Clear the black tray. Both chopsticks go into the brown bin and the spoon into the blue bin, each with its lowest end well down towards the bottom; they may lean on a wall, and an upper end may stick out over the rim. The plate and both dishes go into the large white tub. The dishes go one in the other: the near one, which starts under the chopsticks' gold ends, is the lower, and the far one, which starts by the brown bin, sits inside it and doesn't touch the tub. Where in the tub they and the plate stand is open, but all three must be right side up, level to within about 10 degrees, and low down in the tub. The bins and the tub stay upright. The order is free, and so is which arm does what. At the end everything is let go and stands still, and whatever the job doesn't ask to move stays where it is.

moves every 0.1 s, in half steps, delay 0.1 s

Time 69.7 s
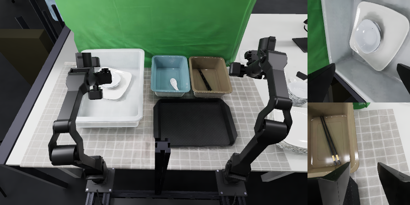C556 R614662401510585552599499483038 L433661398496571571503571429086

hold
hold
hold
hold
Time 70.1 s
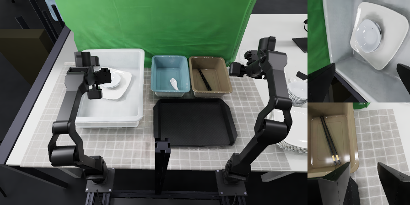C556 R614662401510585552599499483038 L433660397496571571503571429086

hold
hold
hold
hold
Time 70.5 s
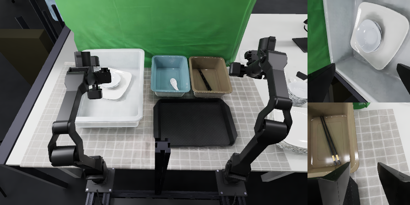C556 R614662401510585552599499483038 L433660397496570571503571430086

hold
hold
hold
hold
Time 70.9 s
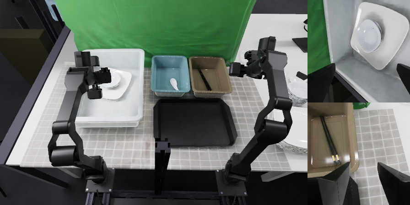C556 R614662401510585552599499483038 L433660397496570571503571430086

hold
hold
hold
hold
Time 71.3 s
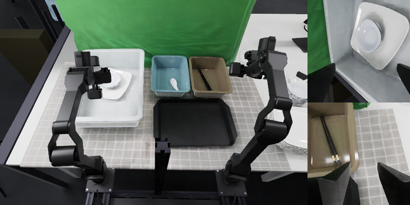C556 R614662401510585552599499483038 L433660397496570571503571430086

done
